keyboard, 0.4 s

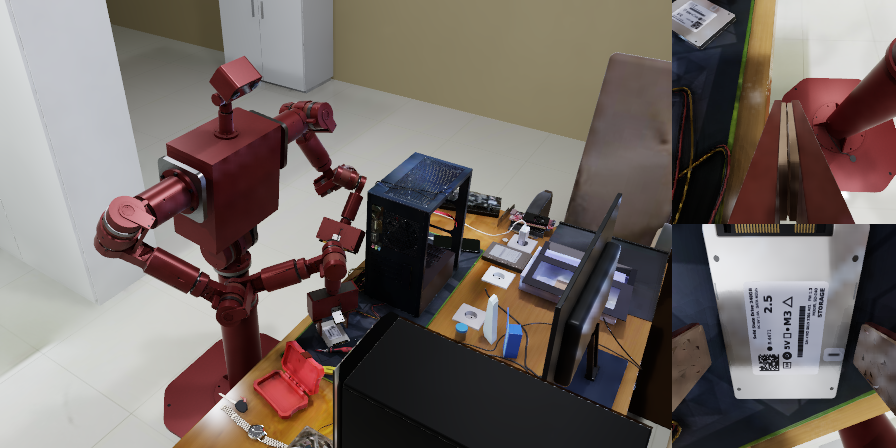R -10 1261 1306, 0 100 1, -92 0 -40, 74. L -24 1205 1528, -37 71 -60, -85 0 53, 0. Base. Camera 1292, 0 56 83, 100 0 0

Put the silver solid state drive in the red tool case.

R> f2
